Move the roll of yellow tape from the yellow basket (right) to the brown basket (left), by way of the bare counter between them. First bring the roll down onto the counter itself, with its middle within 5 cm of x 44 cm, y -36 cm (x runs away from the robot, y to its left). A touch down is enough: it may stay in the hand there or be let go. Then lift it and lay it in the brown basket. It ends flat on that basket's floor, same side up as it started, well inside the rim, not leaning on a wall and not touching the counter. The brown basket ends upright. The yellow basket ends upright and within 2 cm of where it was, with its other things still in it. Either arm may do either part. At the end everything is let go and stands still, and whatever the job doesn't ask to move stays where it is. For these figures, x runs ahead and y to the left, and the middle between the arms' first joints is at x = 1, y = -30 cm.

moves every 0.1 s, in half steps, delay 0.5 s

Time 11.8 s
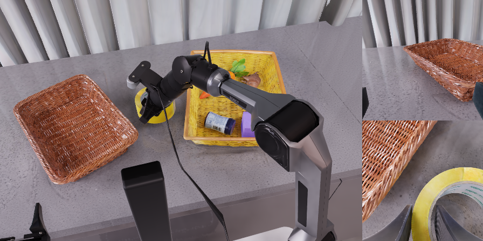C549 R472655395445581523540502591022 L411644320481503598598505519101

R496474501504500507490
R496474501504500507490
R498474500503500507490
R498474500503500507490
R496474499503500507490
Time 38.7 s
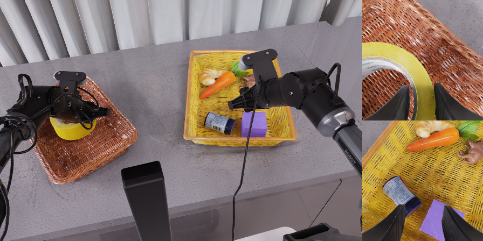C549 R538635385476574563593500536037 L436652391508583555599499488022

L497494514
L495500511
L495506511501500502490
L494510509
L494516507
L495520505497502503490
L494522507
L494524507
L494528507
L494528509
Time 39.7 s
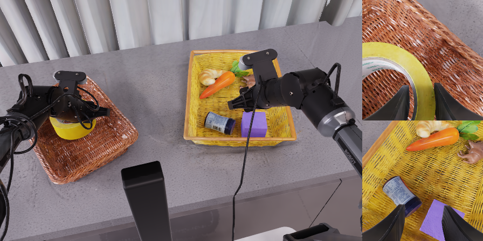C549 R538635385476574563593500536037 L435653391508583555599499489022

L494528509
L494528509
L496526509
L496526509
L496528509
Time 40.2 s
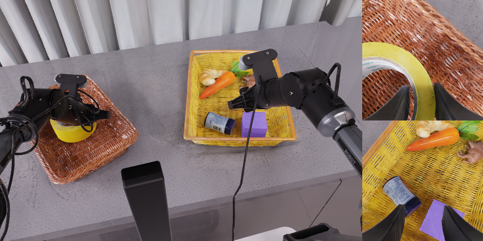C549 R538635385476574563593500536037 L435655390507584554599499489022

L496526509
L496528509
L496528509
L496528509
L496526509
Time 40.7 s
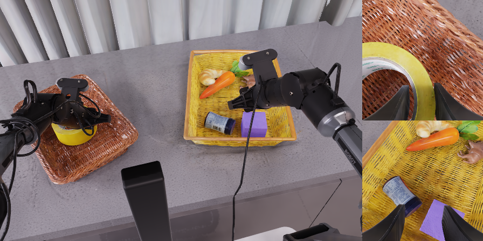C549 R538635385476574563593500536037 L435658390507584554599499489022

L496524509
L498524510
L496524507
L497528505
L497532503
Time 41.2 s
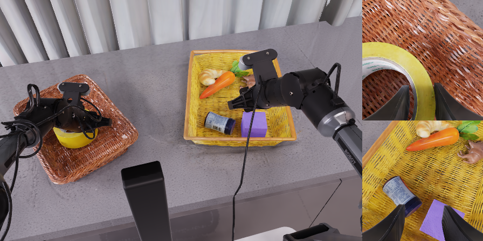C549 R538635385476574563593500536037 L435662390507584554599499488022

L497534503
L498538501
L500500500500500500490
hold
L500506500
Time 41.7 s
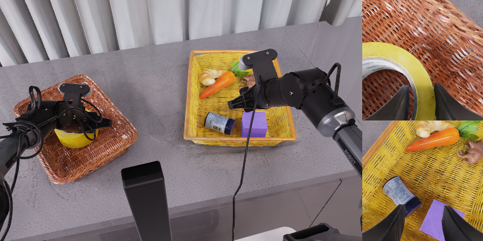C549 R538635385476574563593500536037 L435662391507582556599500488022

L500504500
L500504500
L498506501500500500526
L498504501500500500526
L500506502500500500520
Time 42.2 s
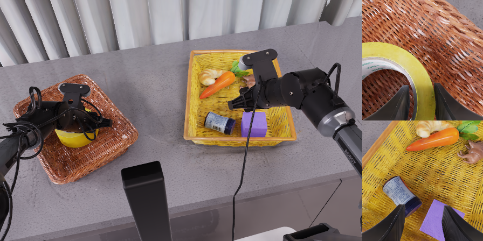C549 R538635385476574563593500536037 L435662391507582557599500488022

L500508502
L500510502
L500510502
L500512502
L500496500
L500482500
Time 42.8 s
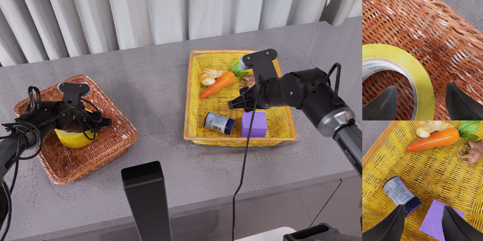C549 R538635385476574563593500536037 L435661391507582557599500488046

L498448491
L496418483
L495402462504500501500
L491402444508498500500
L488418429510498500500
L486436421508498500500
L488472440
L490498465
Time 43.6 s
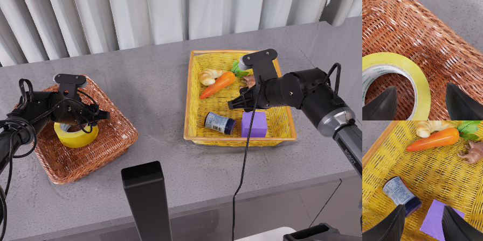C549 R538635385476574563593500536037 L435648389508580559599500487046

L490514483495498503500
L491520488
L492520490496498501500
L493520496
L494524501495498503500
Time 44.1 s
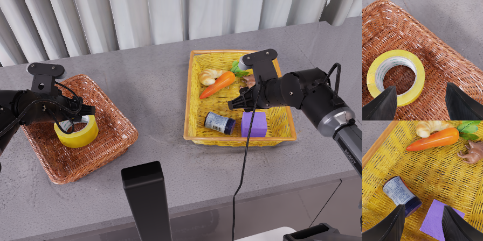C549 R538635385476574563593500536037 L434630376509574567599499487046

L495524505495498503500
L494524507495498503500
L496524509
L496524509
L494524509
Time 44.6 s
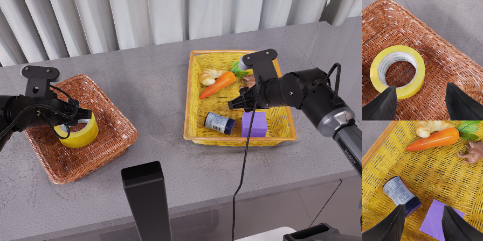C549 R538635385476574563593500536037 L434629373509574567599499487046

L496524509
L496522509
L496522509
L496522509
L496522509
L496522509
L496522509
L498520508
L499516506
L499512506
L499510504
L499510504
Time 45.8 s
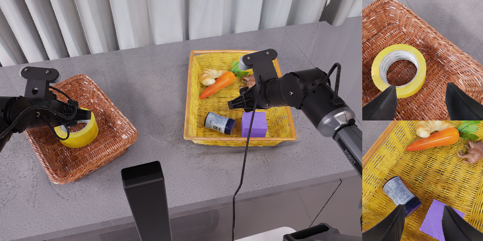C549 R538635385476574563593500536037 L433630373508574567599500488046

L499510504
L499510504
L499510504
L499508504
L500506502
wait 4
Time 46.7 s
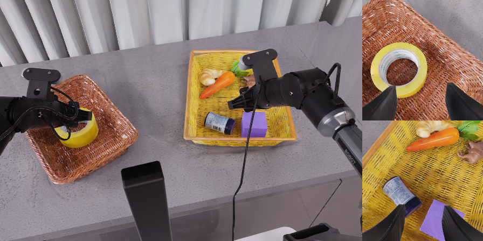C549 R538635385476574563593500536037 L433632374508575566599500488046

hold
hold
hold
hold
hold
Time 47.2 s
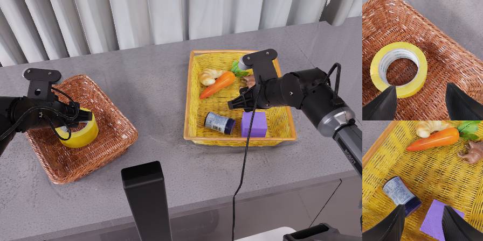C549 R538635385476574563593500536037 L433632374508575566599500488046

hold
hold
hold
hold
hold
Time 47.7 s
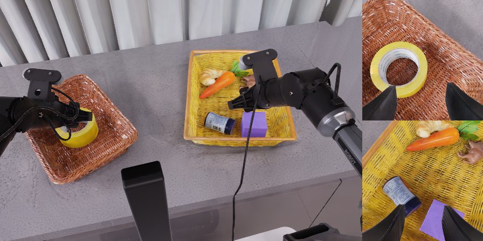C549 R538635385476574563593500536037 L433632374508575566599500488046

done
